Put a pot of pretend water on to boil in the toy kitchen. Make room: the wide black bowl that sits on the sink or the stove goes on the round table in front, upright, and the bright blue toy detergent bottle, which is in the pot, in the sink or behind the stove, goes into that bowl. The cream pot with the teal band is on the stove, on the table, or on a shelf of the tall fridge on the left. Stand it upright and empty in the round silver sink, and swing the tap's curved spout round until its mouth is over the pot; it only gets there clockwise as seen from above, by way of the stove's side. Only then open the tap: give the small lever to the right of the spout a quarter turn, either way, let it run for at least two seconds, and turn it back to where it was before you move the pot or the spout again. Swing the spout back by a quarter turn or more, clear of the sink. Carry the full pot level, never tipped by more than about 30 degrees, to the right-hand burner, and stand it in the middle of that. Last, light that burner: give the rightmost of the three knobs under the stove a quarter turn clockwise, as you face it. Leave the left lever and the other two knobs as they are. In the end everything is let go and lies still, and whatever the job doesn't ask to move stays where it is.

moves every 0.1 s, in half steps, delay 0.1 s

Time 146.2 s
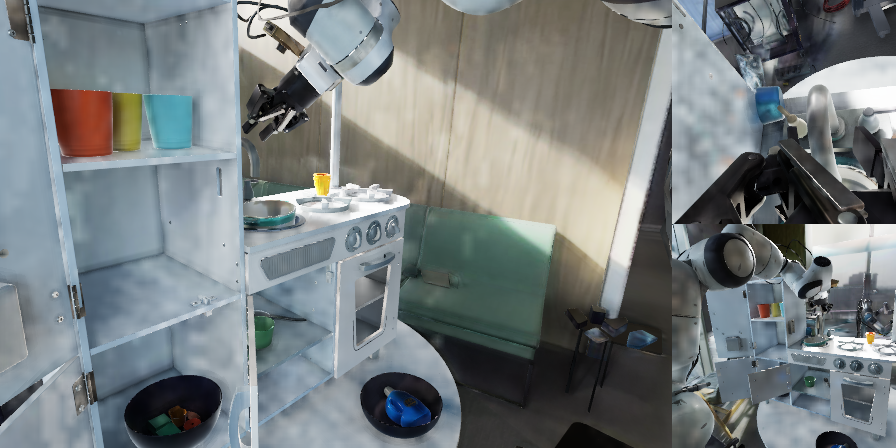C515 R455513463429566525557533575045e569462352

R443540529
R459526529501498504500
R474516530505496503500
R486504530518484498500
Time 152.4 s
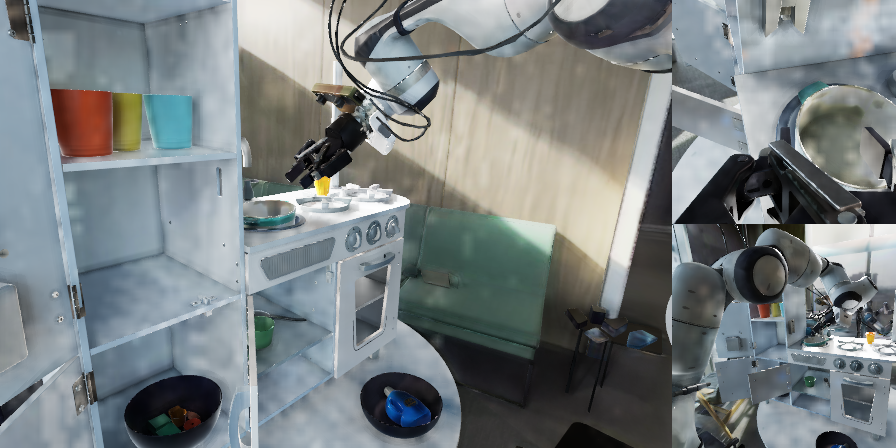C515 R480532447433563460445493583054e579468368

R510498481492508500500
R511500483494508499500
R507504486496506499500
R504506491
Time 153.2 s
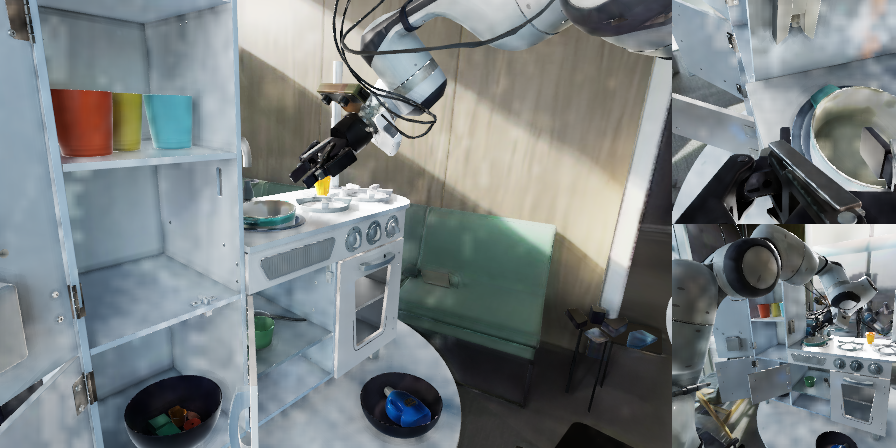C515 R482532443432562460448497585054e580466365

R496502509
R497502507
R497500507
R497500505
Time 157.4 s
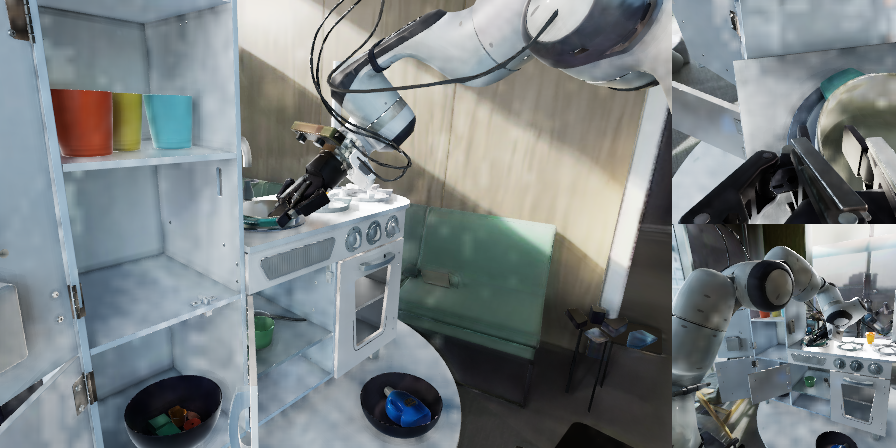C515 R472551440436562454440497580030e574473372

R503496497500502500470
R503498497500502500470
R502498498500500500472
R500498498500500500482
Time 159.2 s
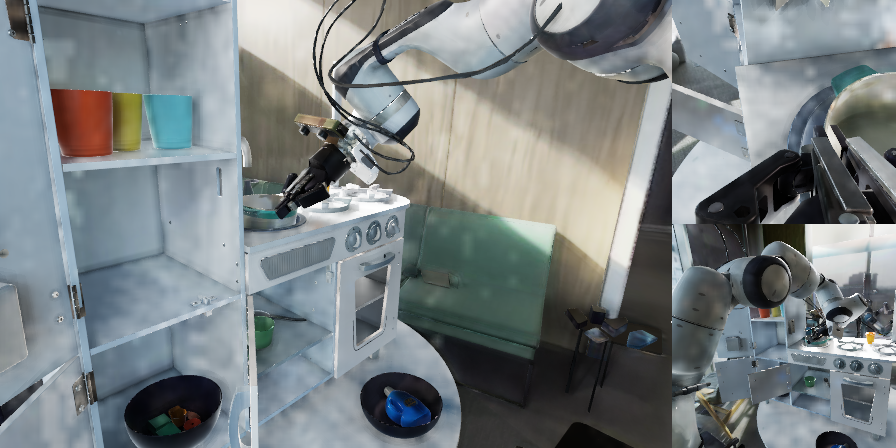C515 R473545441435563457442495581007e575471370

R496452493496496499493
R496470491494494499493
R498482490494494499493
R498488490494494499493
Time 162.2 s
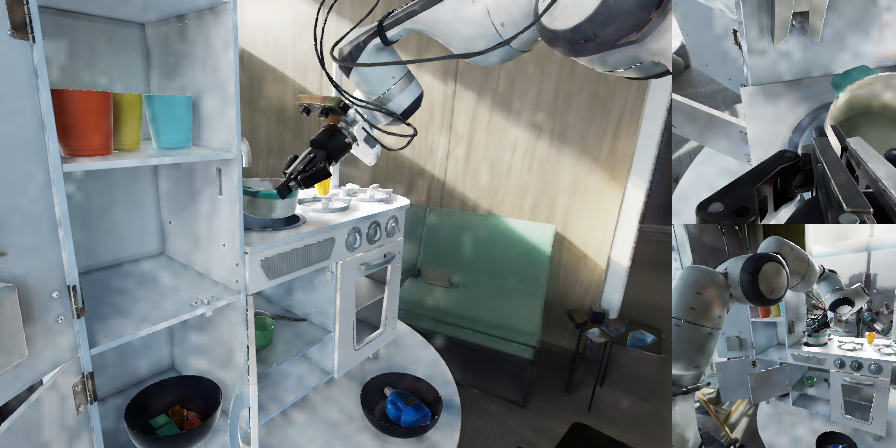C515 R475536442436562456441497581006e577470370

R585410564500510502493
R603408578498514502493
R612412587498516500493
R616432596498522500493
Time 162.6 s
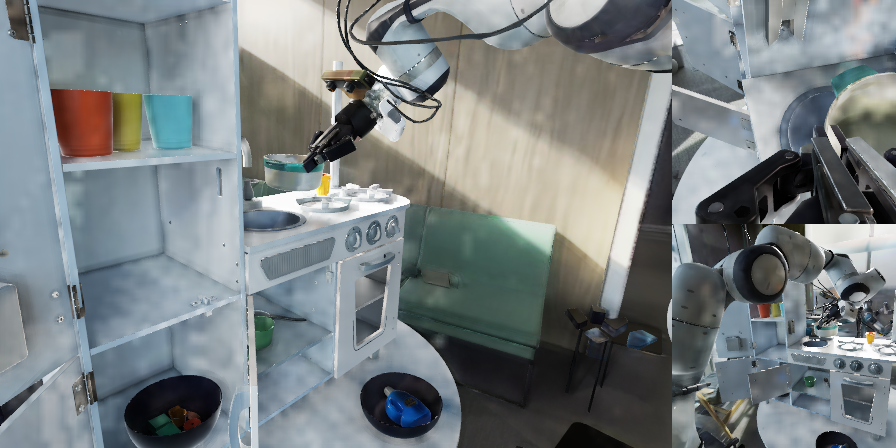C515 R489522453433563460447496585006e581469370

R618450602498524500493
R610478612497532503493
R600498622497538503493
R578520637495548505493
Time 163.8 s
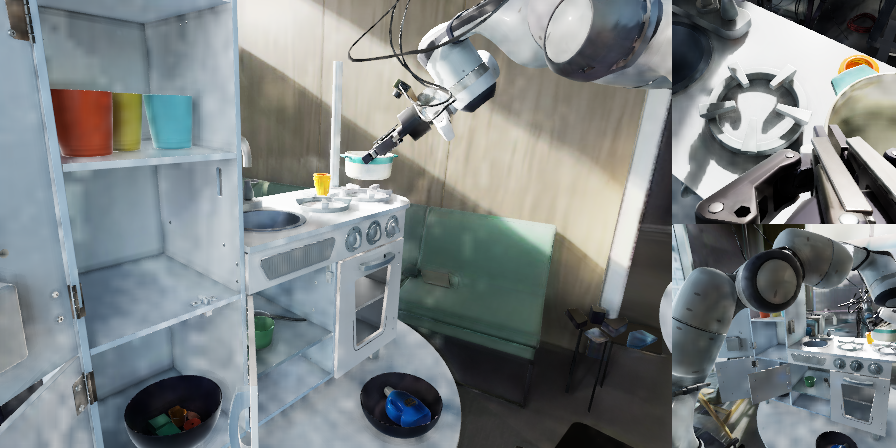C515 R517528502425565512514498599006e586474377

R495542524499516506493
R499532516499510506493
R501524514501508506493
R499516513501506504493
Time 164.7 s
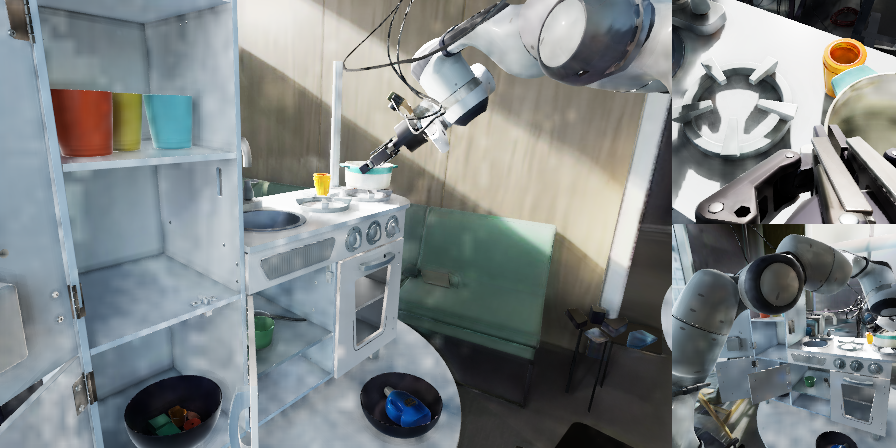C515 R516534506425564517523500597006e585475378

R497508505
R497504503
hold
hold
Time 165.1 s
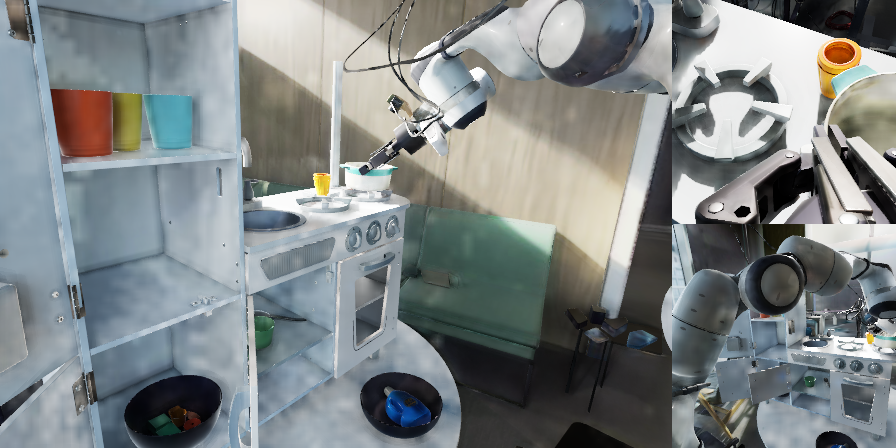C515 R516534506424563519524499597006e585475378

hold
hold
R500502500500500500523
R500502500500500500523
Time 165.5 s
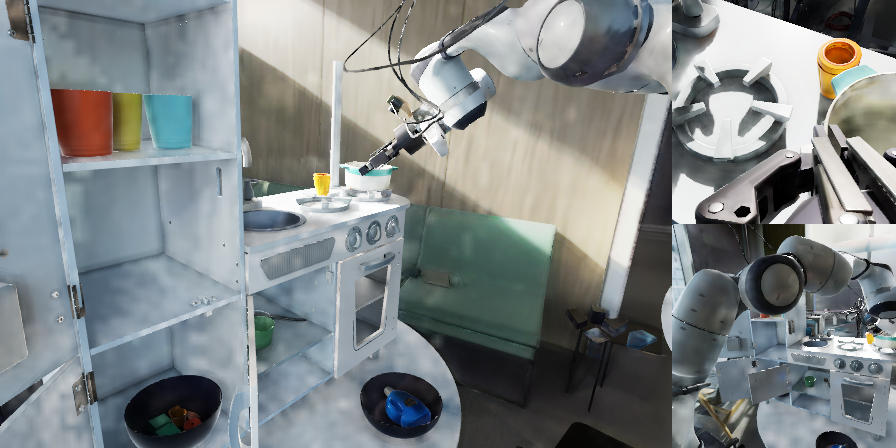C515 R516534506424563519523499597007e584475378

R500502500500500500523
R500498500500500500514
R500494500500500500505
R500494500
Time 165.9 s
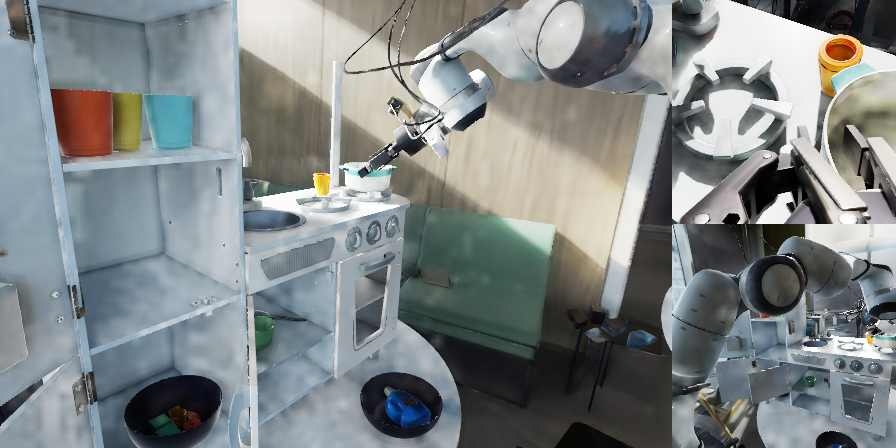C515 R516535506424563519523499597030e584475378

R500494500
R500494500
R500494500
R500494500
R502494500
R502496500
R506492499
R507488496
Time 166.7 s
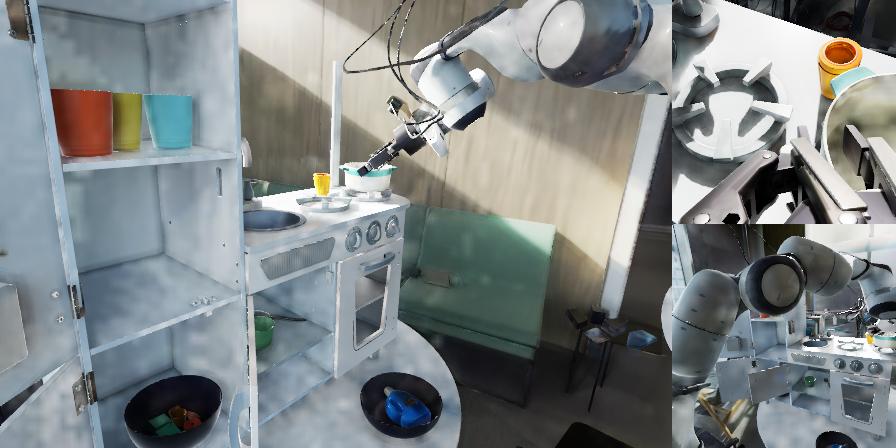C515 R515535507424563519523499597030e585475378

R511476496504500501500
R517466494507500503500
R527464484515502505500
R537466474522502510500
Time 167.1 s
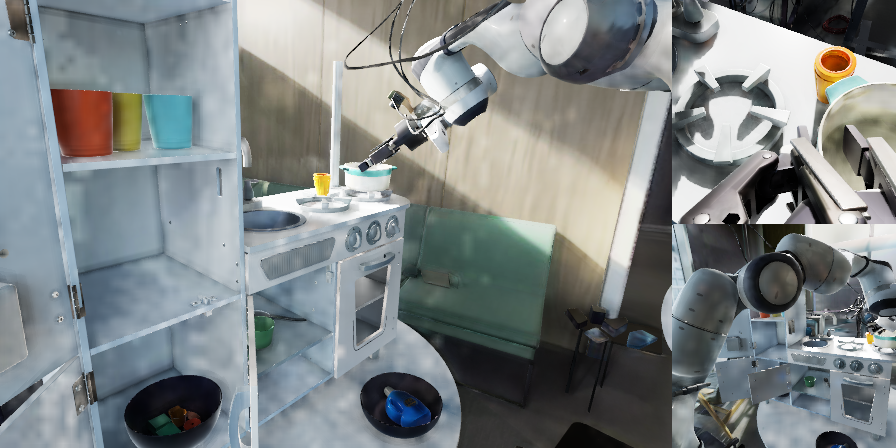C515 R516531507424562521524497597030e585474376

R556488453532504514500
R570506436538504514500
R594540415540506514500
R609564397542508514500
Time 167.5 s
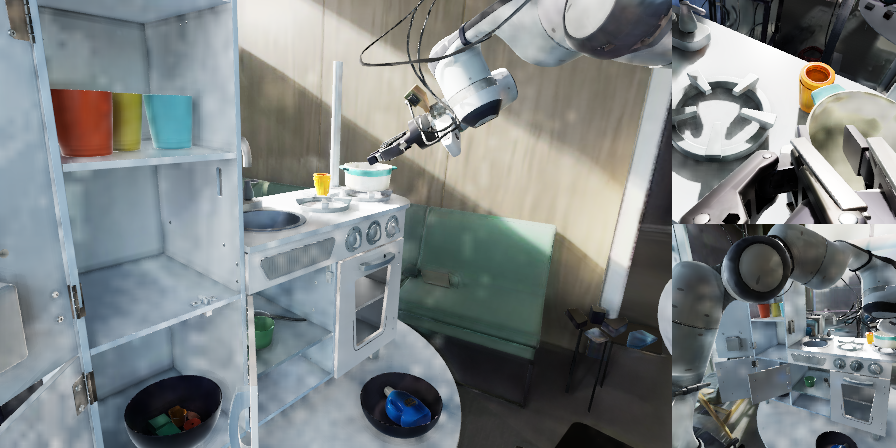C515 R524528504419548534527480594030e589467368

R621584388541508512510
R626594383540510508510
R616602390542512507508
R600600395547510510500
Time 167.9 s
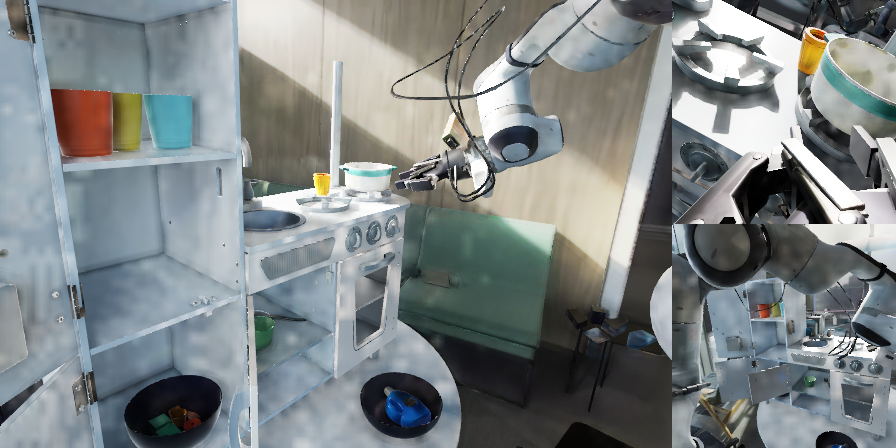C515 R543542492419535548535462586040e594461360

R572598413552512512500
R551594432556514513500
R526580458554516513500
R508572478550516512500
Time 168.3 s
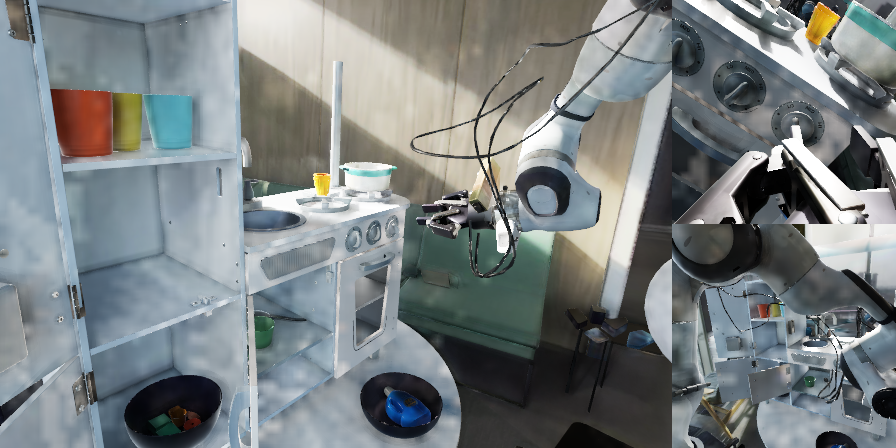C515 R551556482421519559542446573040e597460359

R494552499539512508500
R488536511530510508500
R491514514522506506500
R494500511513504503500
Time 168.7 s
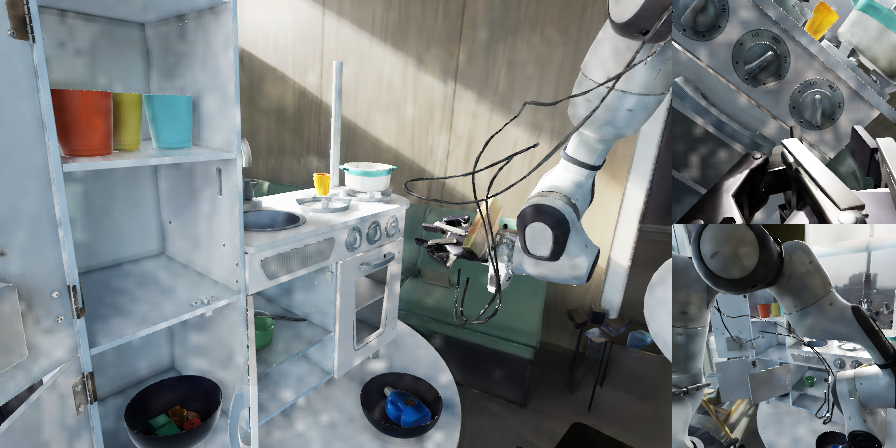C515 R550566480425504566549436559040e598465367

R496492511509502502500
R498488511507500503500
R498488509507500503500
R498488509505500503500
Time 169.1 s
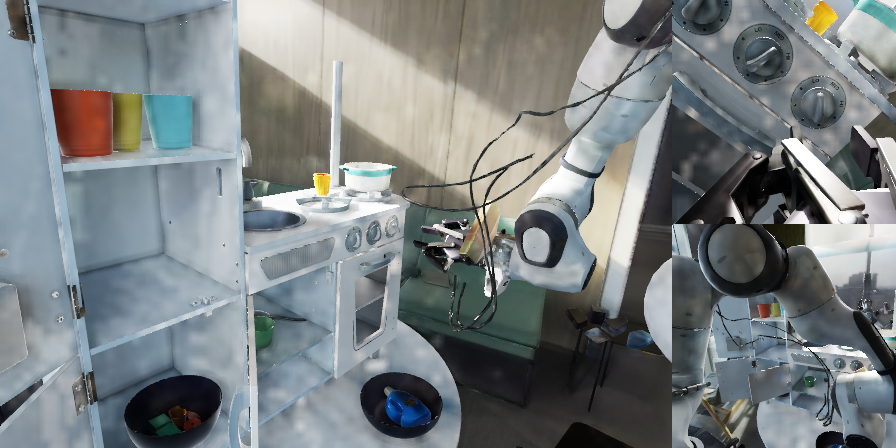C515 R550566480425502567549435557040e598466368

R500494508
R499498506
hold
hold
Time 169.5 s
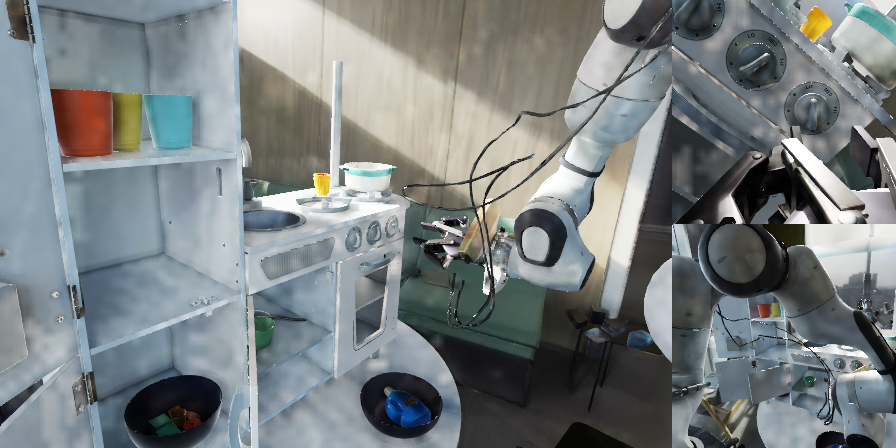C515 R550565481426501567550434556040e598466368

hold
hold
hold
hold
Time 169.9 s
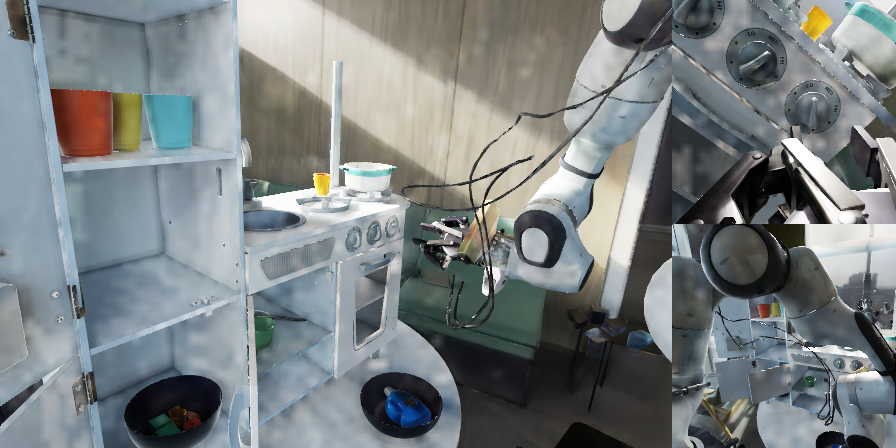C515 R550565481426500567550434556040e598466369

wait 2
R495498503500500500495
R490500508500500500495
R478500521500500500491
R466504532500500500495
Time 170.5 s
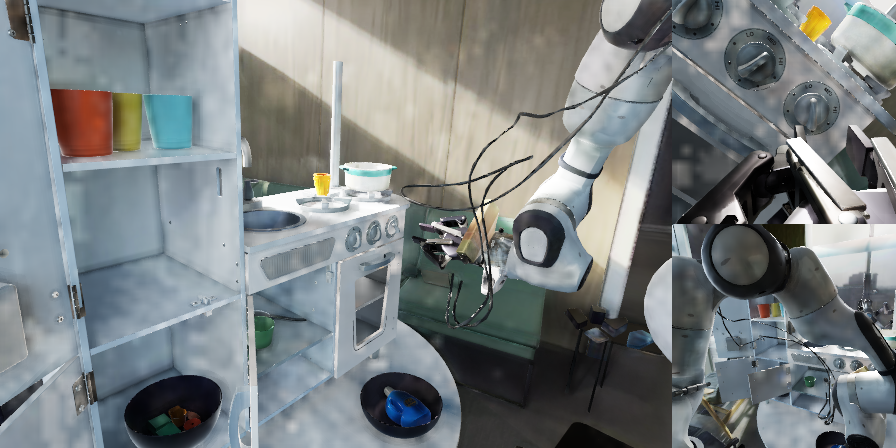C515 R549565482426500567550434556035e598467369

R456506542
R451510547
R456512544
R461514539495500497500
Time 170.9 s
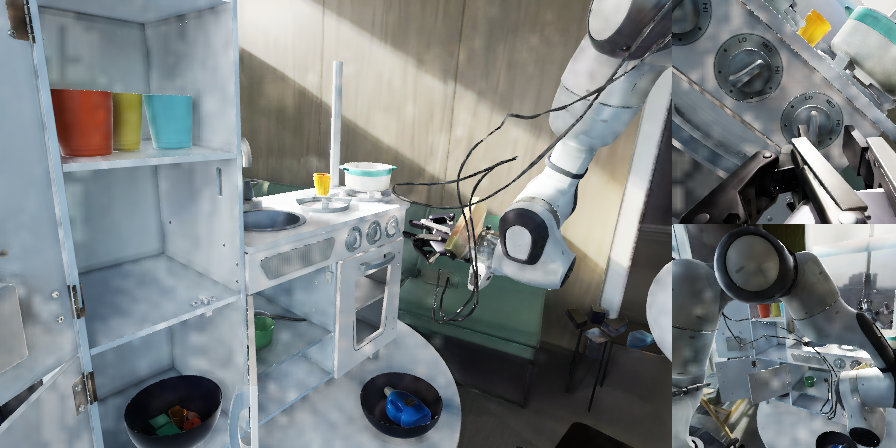C515 R542564487425498566551434555030e596469372

R474512530495500497500
R483512524495502497500
R491510516493502497494
R496508509493502497494
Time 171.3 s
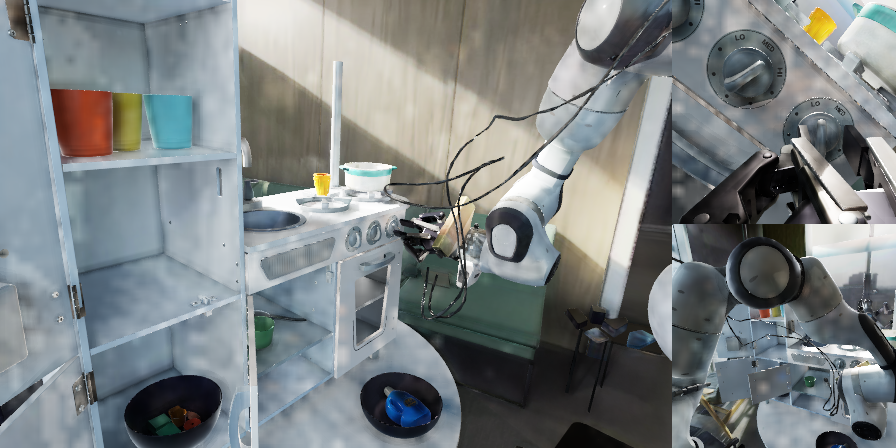C515 R539565491425498566551434555029e594471374

R497508505493502497495
R497506505493502497500
R497506503493502497500
R497504503
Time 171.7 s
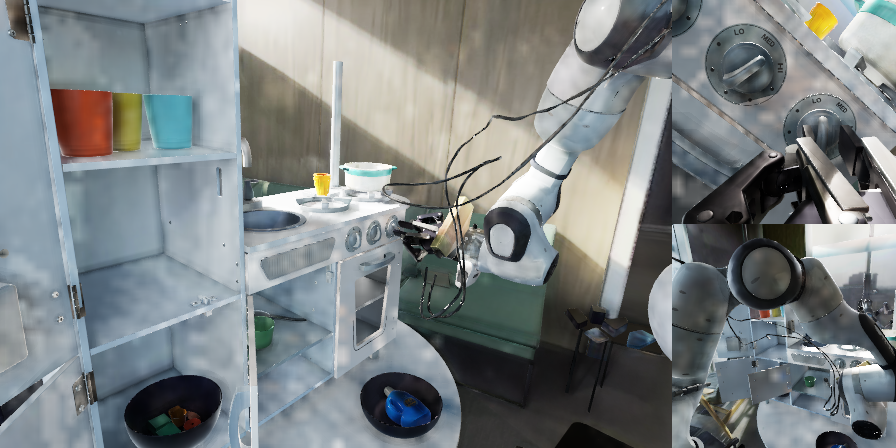C515 R539565491425499567551434555024e594471375

hold
hold
R504498499
R504496499
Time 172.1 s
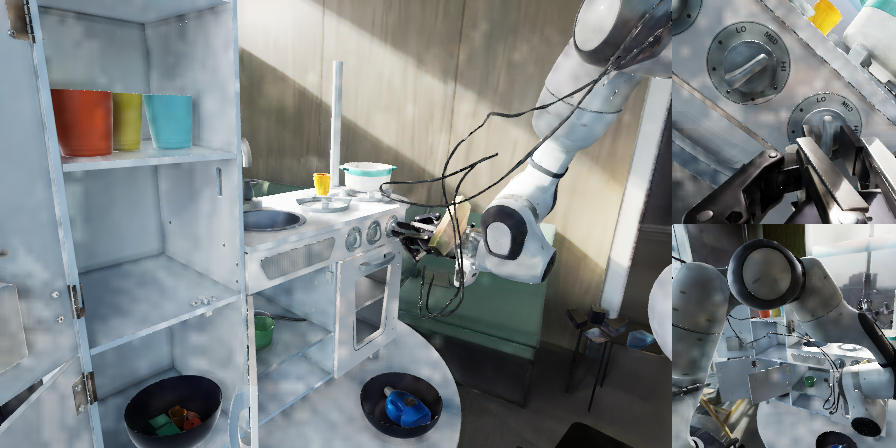C515 R538566492426501567550435557024e594471375

R504496499500500500494
R504496499500500500494
R503496497502500500495
R499498496
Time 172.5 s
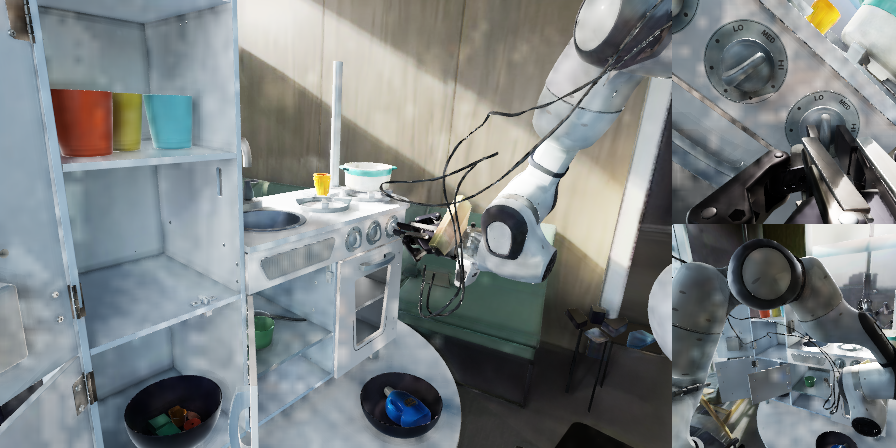C515 R539566492426501567551435557018e594471375

R499498496
R499498496
R499498496
R499498496
R499498496
R499498496
R499498496502498500482
R499498496500498500482
R500498498500498500484
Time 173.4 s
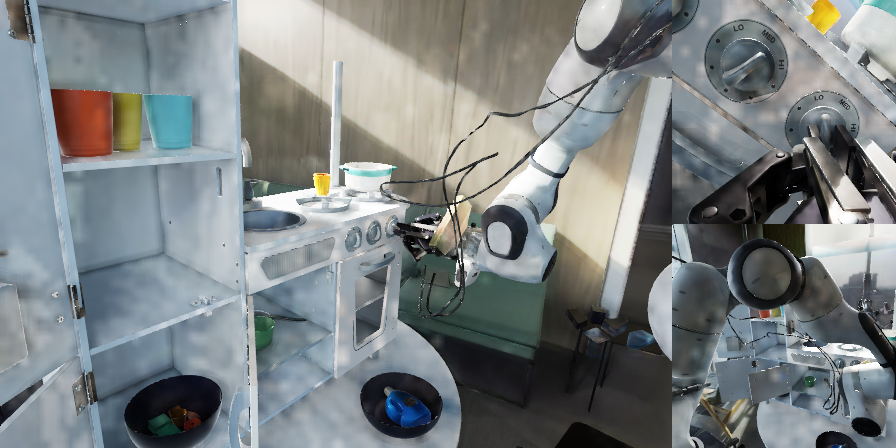C515 R539566492426501567551435557008e594471375

R498496498500498500492
R498496498500498500492
R498496498500498500492
R498496498
R498496498
R498496498
R498496498
R498496498491498508492
R498496498483498516492
R498496498462498535492
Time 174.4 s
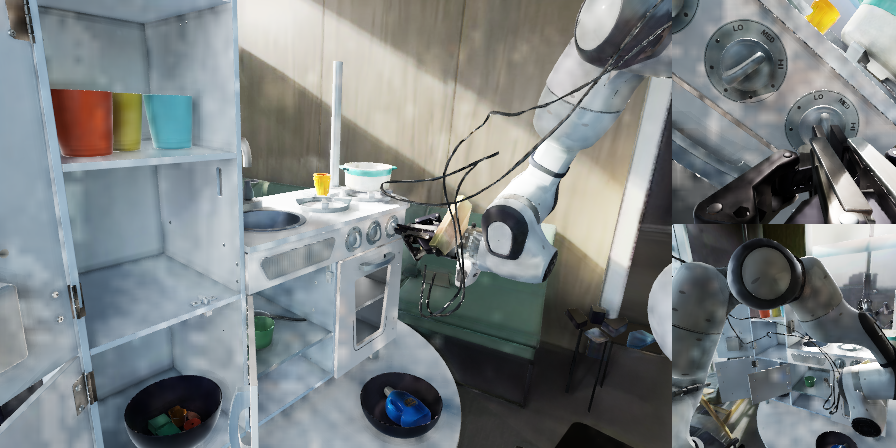C515 R539566492426501567552437558008e594471374

R498496498445498550492
R498496498432498564492
R498496498425498569492
R498496498422498574492
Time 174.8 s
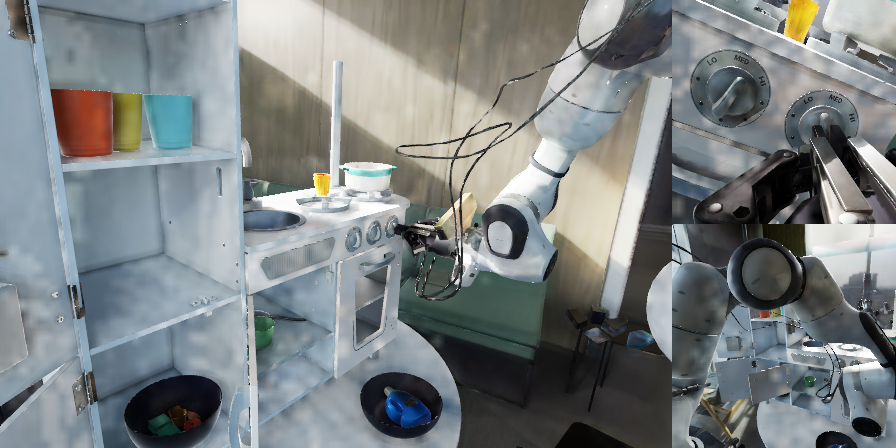C515 R539566491426501567563468570008e595471375

R500496498420500574492
R500496500418500575492
R500496500418498577492
R500496500420498574492
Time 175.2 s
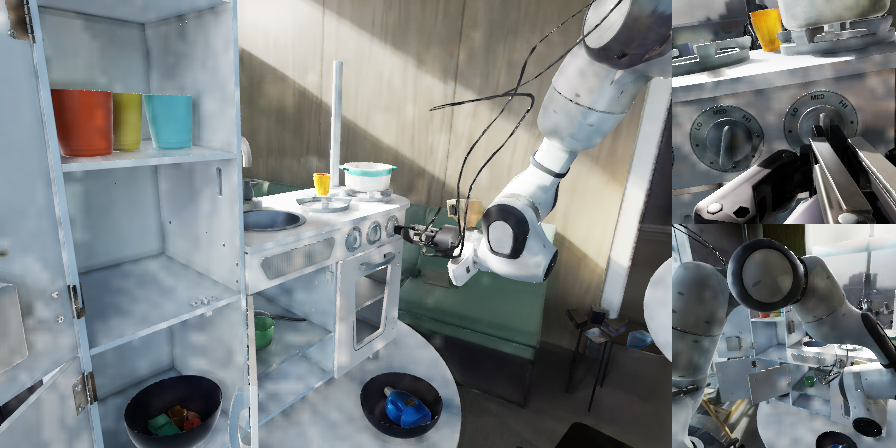C515 R539566491426501567564529571008e597471375

R500494500421498572492
R500496502437500558492
R500496502451500547492
R500496502469500529492
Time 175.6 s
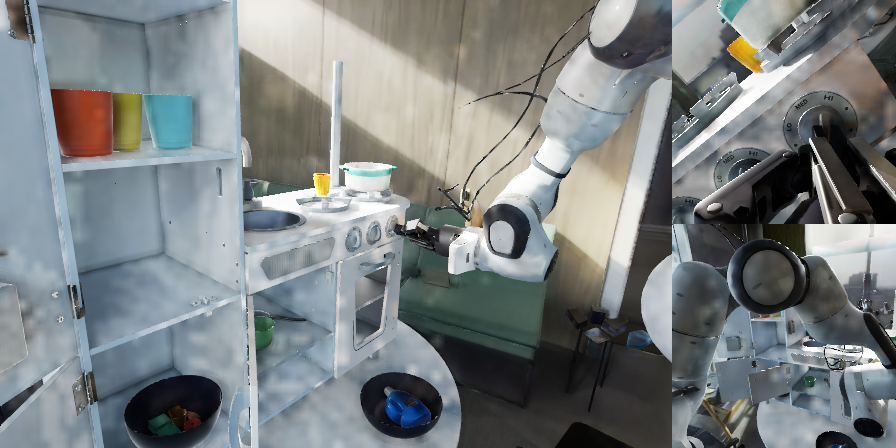C515 R538566491426501567549568554008e599471375

R500496502483500518492
R500496502492498510492
R500496502495498507492
R500496502497498505492
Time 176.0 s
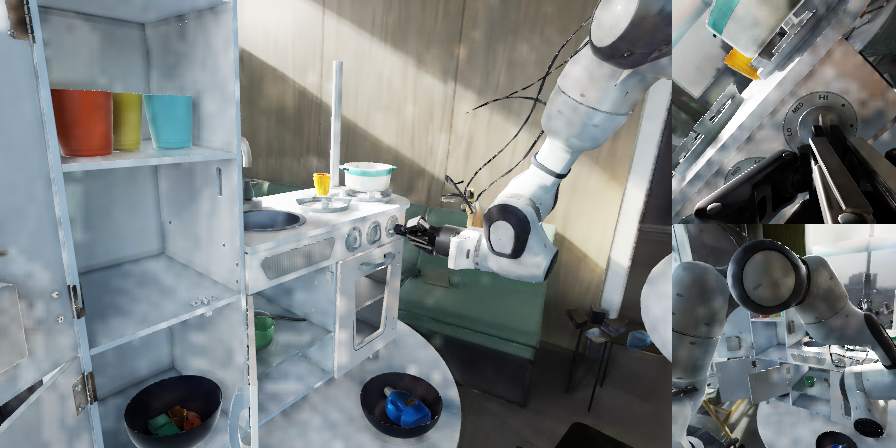C515 R538566491426501567546574550008e599471375

R500496502497498505492
R500496502
R500496502
R500498500498500502492
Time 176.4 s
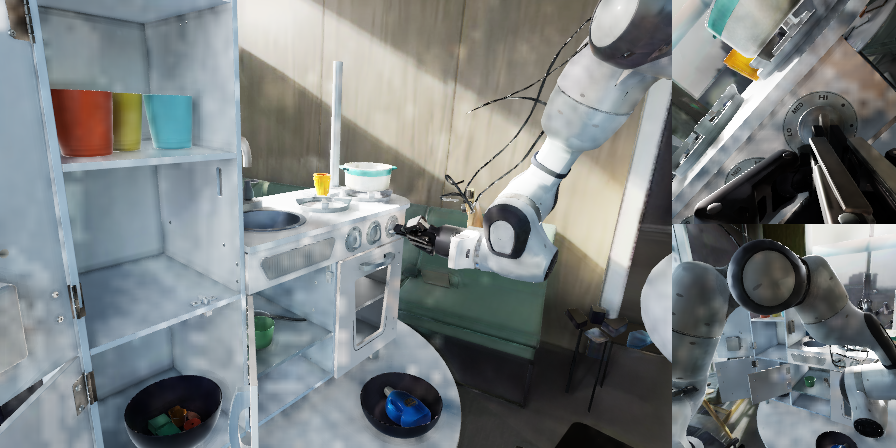C515 R538566491426501567545574549008e599471375

R500500500500500500492
R500500500500500500526
R500500500500500500526
R500500500500500500526
R502504500500500500517
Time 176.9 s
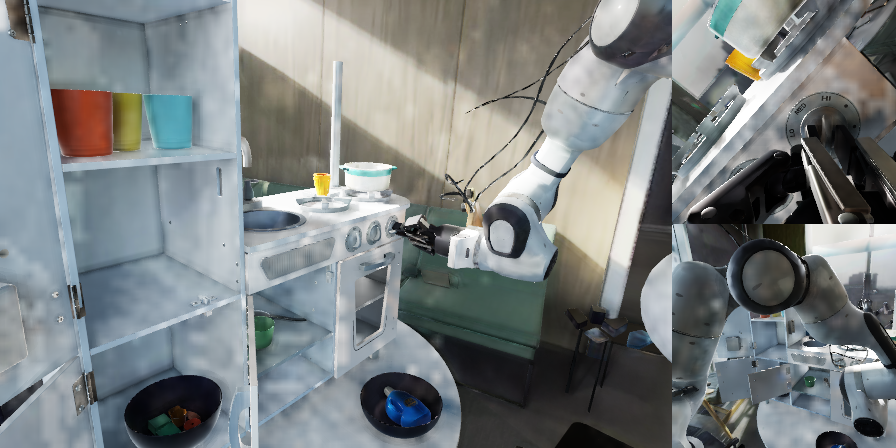C515 R538565491425501566545574550027e599471375

R504508501498502500508
R506510501
R506510501
R504508501
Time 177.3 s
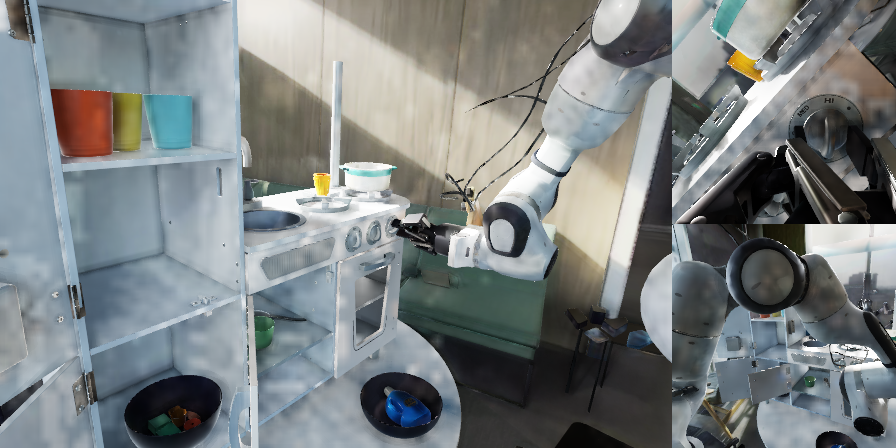C515 R538565491425501567545574550035e599471375

R500506502
R498506502
R498504502
R498504502
R509502496500500500515
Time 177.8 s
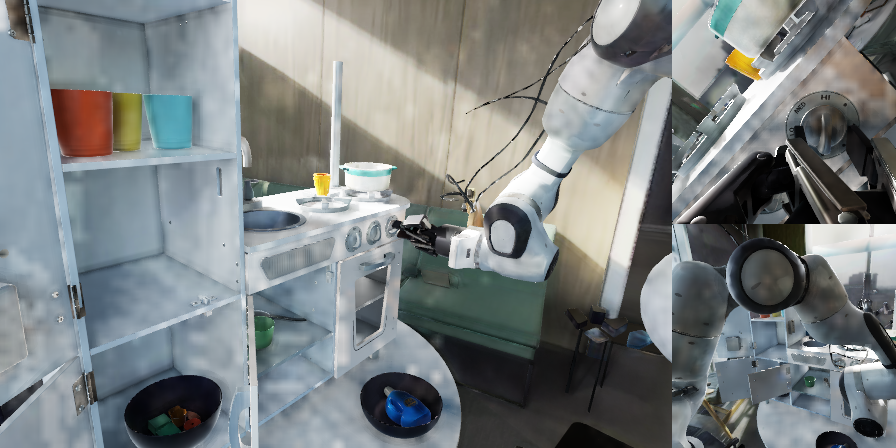C515 R538565491425501567545575549035e599471375

R518502488500500500515
R542500467500500500539
R562498444502500500530
R576490427502498500537
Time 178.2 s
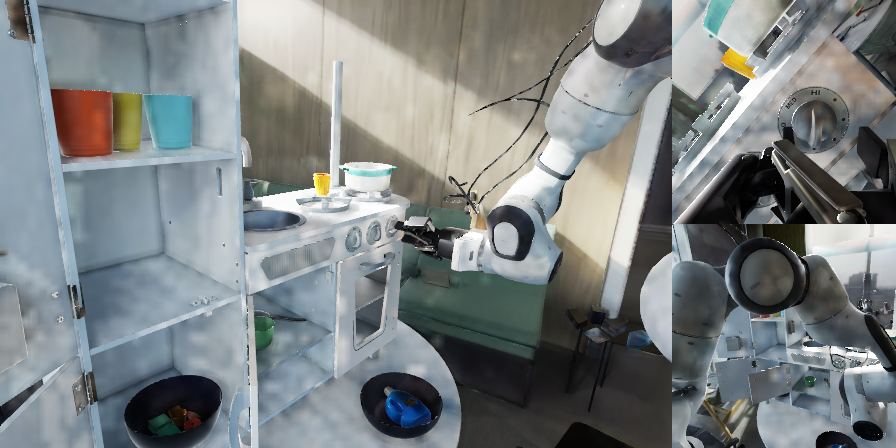C515 R542568489426502567545575548055e601470374

R584484415504498499532
R570478424504498499523
R552476436504498499514
R527478455504496499505
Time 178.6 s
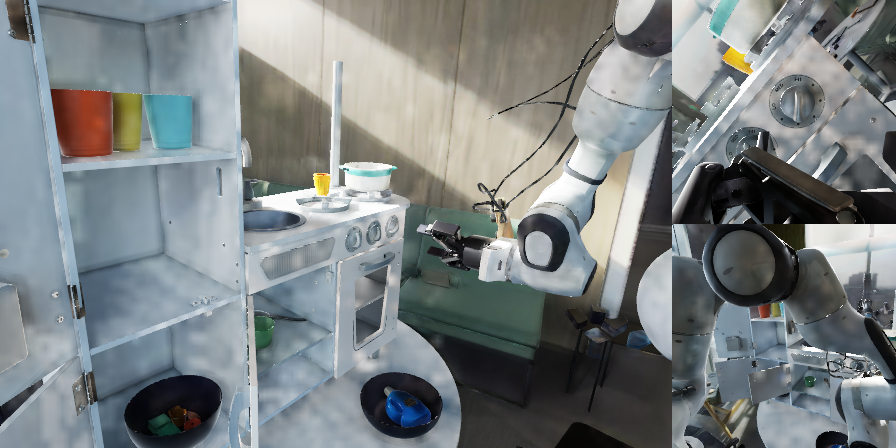C515 R554568480427502568546576547087e603467370

R510478471504496499500
R502480481504496499500
R501482485
R501484487
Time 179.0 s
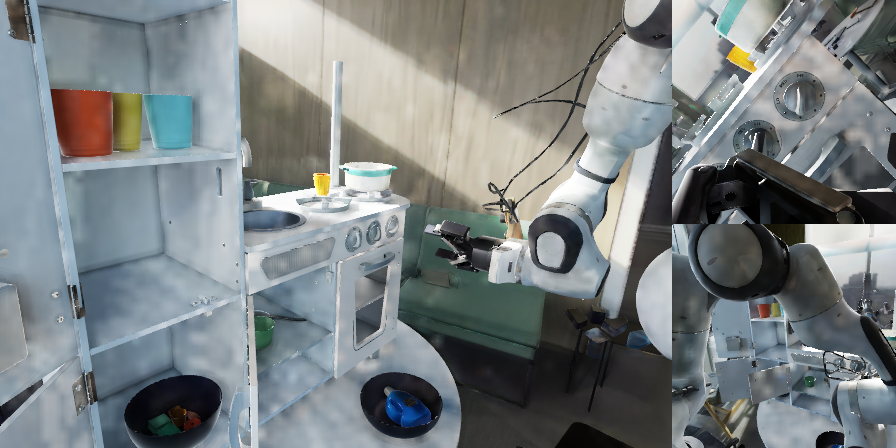C515 R555567477427502568546575547087e604466367

R501484487
R502486491
R501490494
R499496496
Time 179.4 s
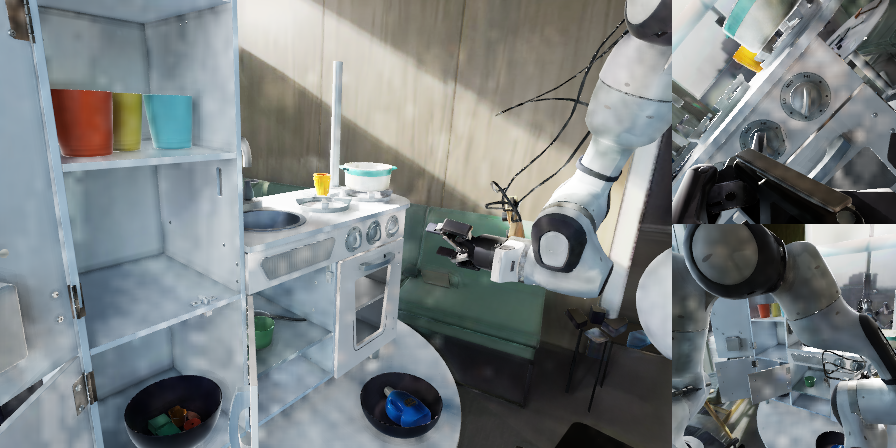C515 R556565476426501567545575549087e604465367

hold
R496502501
R496502501
hold
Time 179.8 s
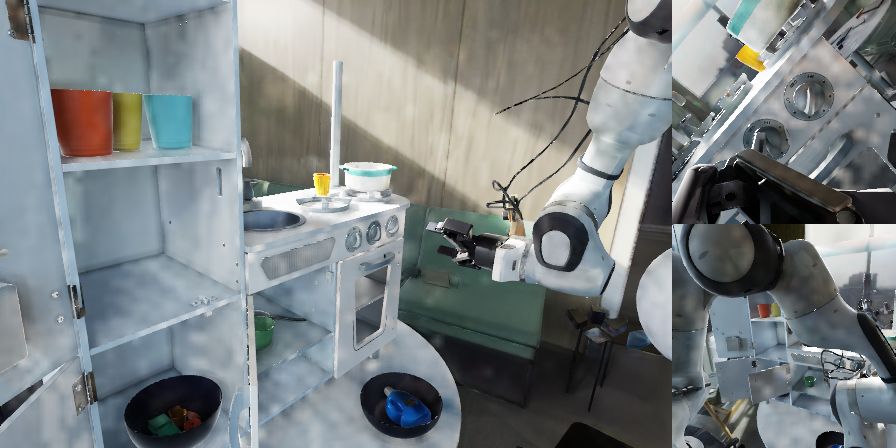C515 R555565476426501567545574549087e603465366

hold
R503502503
R503502503
hold
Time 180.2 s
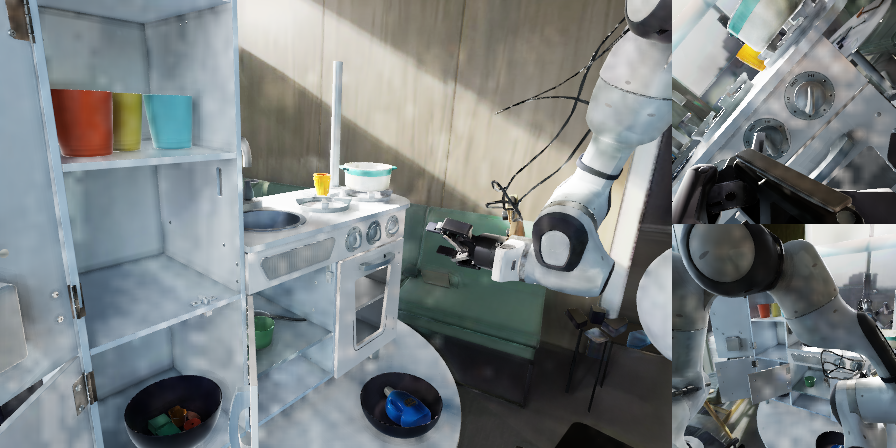C515 R555565476426501567545574549087e603465366

hold
hold
hold
hold
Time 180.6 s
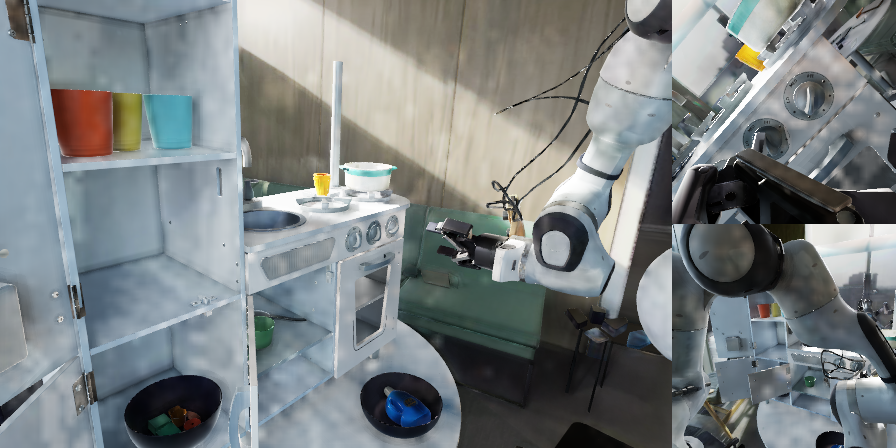C515 R555565476426501567545574549087e603465366

hold
hold
hold
hold
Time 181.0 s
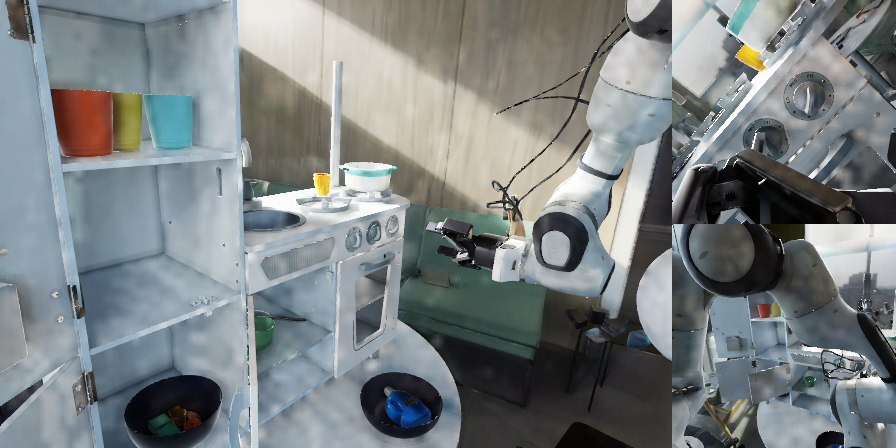C515 R555565476426501567545574549087e603465366

done
